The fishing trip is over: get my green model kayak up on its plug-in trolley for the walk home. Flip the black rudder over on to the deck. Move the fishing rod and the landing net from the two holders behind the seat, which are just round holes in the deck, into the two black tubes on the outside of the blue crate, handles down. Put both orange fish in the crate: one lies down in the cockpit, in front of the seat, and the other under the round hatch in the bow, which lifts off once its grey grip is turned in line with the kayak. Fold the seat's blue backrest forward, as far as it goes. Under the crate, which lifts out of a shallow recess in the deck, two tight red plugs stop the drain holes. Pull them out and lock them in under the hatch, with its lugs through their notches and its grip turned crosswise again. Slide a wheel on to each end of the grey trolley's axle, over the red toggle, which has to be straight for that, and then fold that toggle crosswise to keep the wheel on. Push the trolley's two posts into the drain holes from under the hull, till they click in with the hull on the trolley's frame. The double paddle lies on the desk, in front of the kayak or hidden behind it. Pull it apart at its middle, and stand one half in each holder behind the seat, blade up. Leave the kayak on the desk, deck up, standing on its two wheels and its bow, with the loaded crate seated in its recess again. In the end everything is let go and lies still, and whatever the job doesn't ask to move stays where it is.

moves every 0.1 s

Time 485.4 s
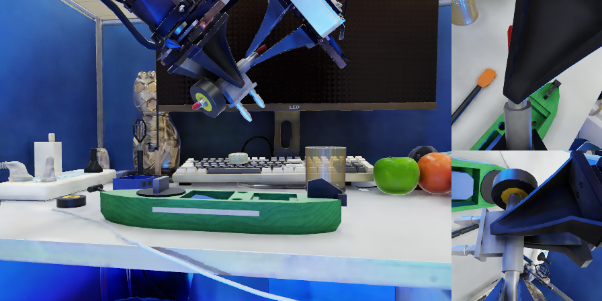C502 R508475361427566517433426495010 L504484356570566529550484415015

R500499500500500500515
R499499500500500501515
R499499500501500501512
L500498499
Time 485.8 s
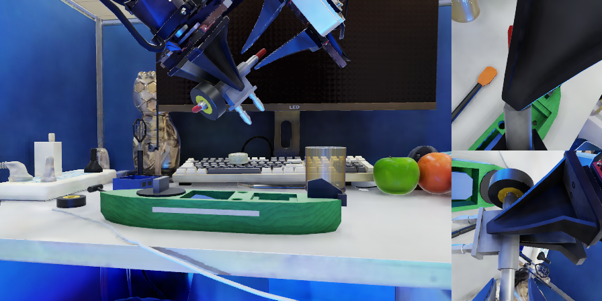C502 R508475361426566517433426495024 L504485357569566529551484416015

L500498499
L501498499
L501498499
R510491498 L501498499
R520482495 L501498499
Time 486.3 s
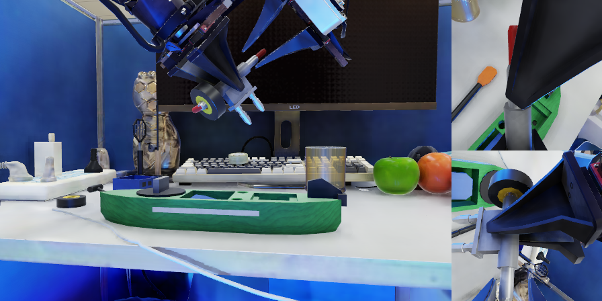C502 R509473360426565517433426495024 L504485357569566529551484416015

R526476494 L501497499
R527477493 L501497499
R519491492493504500506 L500498500
R513502493488509502506 L500498499
